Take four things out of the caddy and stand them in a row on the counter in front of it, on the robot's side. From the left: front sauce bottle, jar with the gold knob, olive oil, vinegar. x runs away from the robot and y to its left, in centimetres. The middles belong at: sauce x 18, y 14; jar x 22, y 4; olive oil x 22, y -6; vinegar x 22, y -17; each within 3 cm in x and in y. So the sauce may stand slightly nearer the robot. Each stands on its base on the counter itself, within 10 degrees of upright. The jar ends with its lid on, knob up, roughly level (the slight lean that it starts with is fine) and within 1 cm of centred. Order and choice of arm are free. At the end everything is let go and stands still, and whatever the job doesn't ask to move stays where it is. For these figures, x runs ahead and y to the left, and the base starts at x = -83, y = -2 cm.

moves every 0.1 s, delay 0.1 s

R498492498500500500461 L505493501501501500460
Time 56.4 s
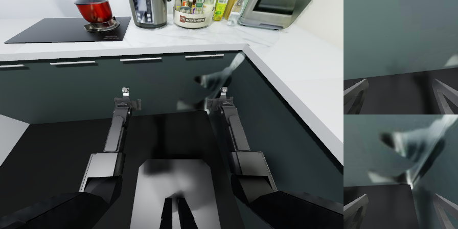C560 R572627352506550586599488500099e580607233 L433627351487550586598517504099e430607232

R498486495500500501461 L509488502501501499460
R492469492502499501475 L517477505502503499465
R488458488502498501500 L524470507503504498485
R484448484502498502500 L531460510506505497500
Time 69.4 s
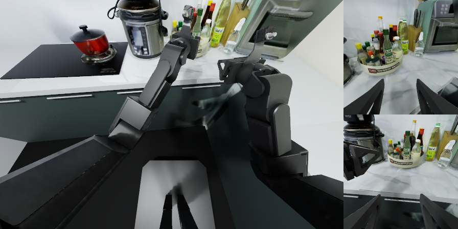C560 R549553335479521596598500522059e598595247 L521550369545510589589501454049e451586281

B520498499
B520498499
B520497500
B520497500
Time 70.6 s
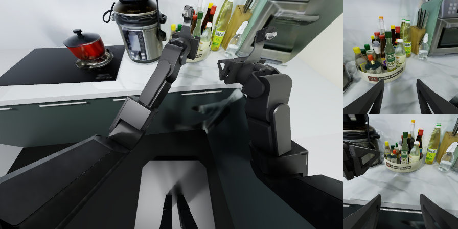C560 R551551338480521596598500521059e600593249 L524548372546510588589501454049e453584285

B520497499
B520497499
B520498499
B520498499
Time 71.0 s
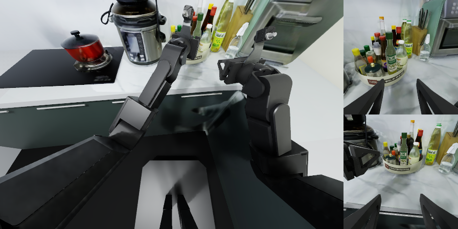C560 R552556337480521596598500520059e599598248 L524553371547510588588501453049e453589284

B520498500
B520498499
B520498499
B520498499
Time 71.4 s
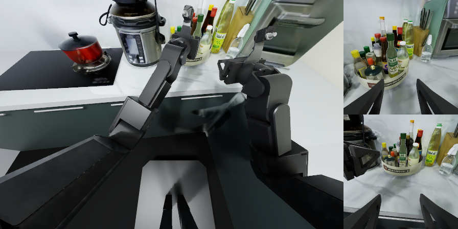C560 R555553341480521596598500520059e603595251 L528549375547510588588501453049e457585288

B520497500
B520497500
B520497499
B520498499
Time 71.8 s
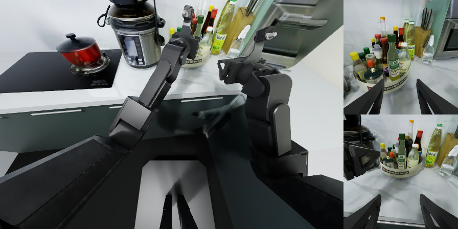C560 R552553340479521596598500521059e601595252 L525550374546510588589501454049e454585286

B520498499
B520498499
B520498499
B520498500
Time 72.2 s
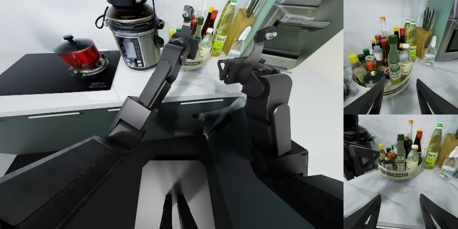C560 R551553336480521596598500520059e599595247 L524550370546510588588501453049e453586282

B520497500
B520497499
B520497499
B520498499
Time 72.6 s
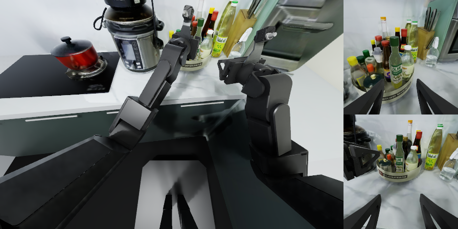C559 R551551342479521596598500521059e600593253 L524547376546510588589501454049e454583288

B520498499
B520498500
B520498500
B520498499
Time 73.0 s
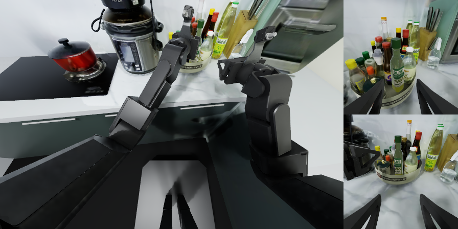C560 R551555338479521596598500521059e600596249 L523551372546510588589501454049e453587284

B520498499
B520497499
B520497499
B521497499
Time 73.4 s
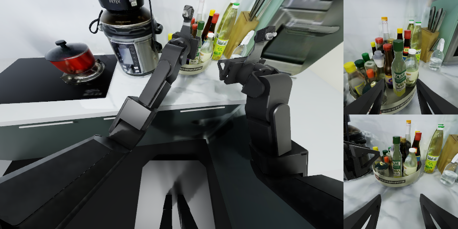C560 R551553341480521596598500521059e600595252 L524549375546510588589501454049e453585288

B521498499
B521498500
B520498500
B520498499
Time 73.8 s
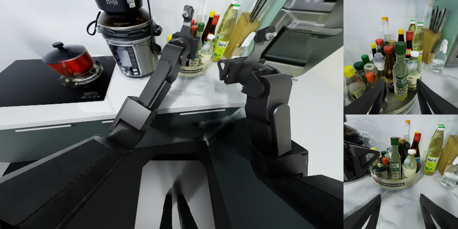C560 R551552340480521596598500521059e599594251 L523549374546510588589501454049e452584286

B515498499
B510498500
B505499500
hold
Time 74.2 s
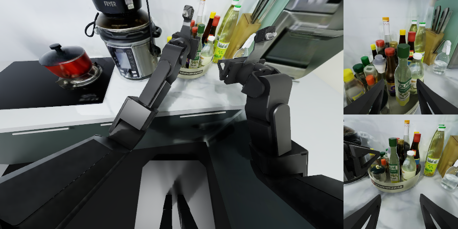C560 R550553340479521596598500521059e599595251 L522550374546510588589501454049e452586285

hold
hold
L503499504
L506499508
L514499520
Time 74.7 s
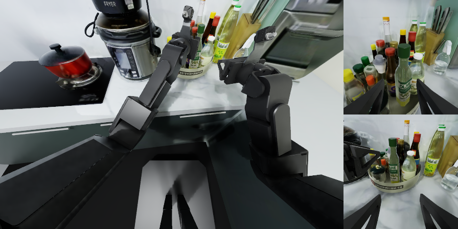C560 R550553340479521596598500521059e599595251 L522550374545510589589501454049e453585286

L519498528
L518498520e508481518
L517499519e506479518
L519500524500501501500
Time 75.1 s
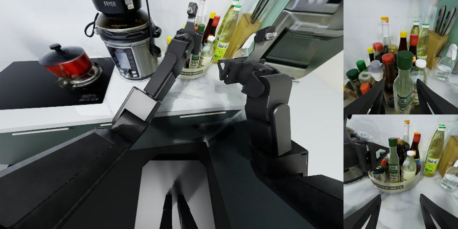C560 R550553340479521596598500521059e599595251 L529550383546509588589501454049e457578293

L516502530
L517501527
L515500517
L508500512e502483511
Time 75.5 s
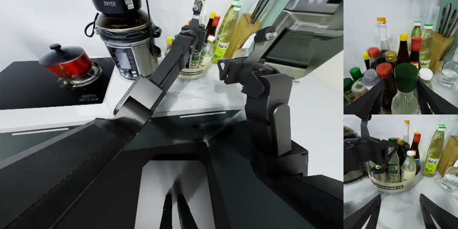C560 R550553339479521596598500521059e599595251 L532550393545510589589502454049e459572298

L505499507e497486509
L506497505
L500499505501500500460
L500500502500500500460
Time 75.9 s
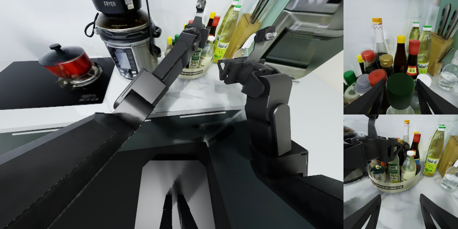C560 R550553339479521596598500521059e599595251 L536550395546509588589500454042e461568300

L500500501500500500465
L501499500500500500473
L501499500500500500473
L501499500500500500473
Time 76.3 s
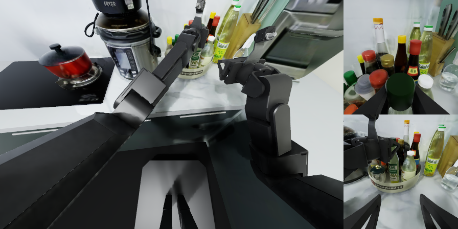C560 R550553339479521596598500521059e599595251 L535550395546509588589500454028e461567301

L500493497
L500486495
L499472490e492489507
L499456487e490484510
L501438485506502501490
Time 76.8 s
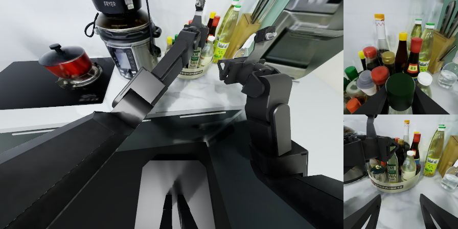C560 R550553339479521596598500521059e599595251 L534549394545515588589499455028e459566301

L503426485506502498490
L504437487506502497490
L503452490506501497490
L502474493503501498490
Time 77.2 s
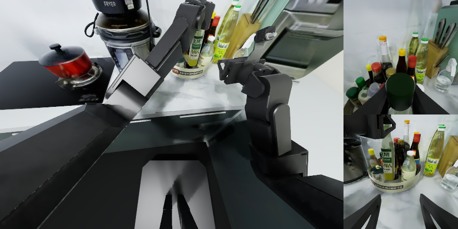C560 R550553339479521596598500521059e599595251 L533532390545513588589501455028e457560305

L503482495503501498490e498492504
L502482496504501498490e498492503
L504481495504501500490
L501482496503501499490
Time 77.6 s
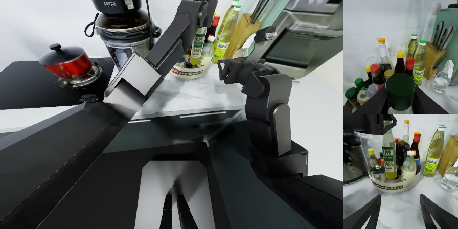C560 R550553339479521596598500521059e599595251 L534531389545513588589500454028e457558306

L502482496504501499490
L500485498503500498490
L500492499
L500497500
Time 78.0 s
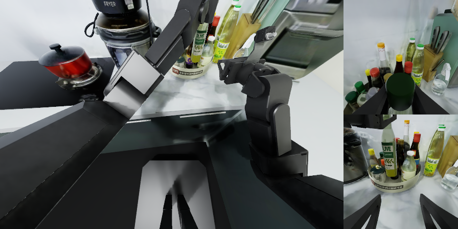C560 R550553339479521596598500521059e599595251 L534527389546510588589501454028e457558306

hold
hold
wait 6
L498499493
L496499486
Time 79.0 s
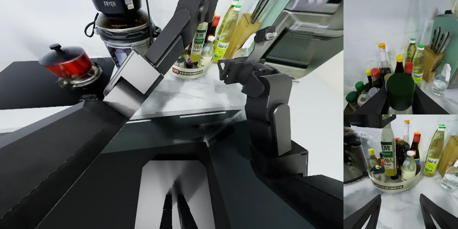C560 R550553339479521596598500521059e599595251 L534527388546511588589500454028e457558306

L496500473
L493507466
L494507464e484514492
L493506464e482512492
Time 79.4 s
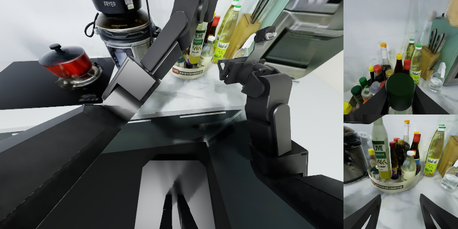C560 R550553339479521596598500521059e599595251 L531525379545510589589499455028e453561304

L491503463501503502490
L489504461
L492506473
R498500503 L489508476
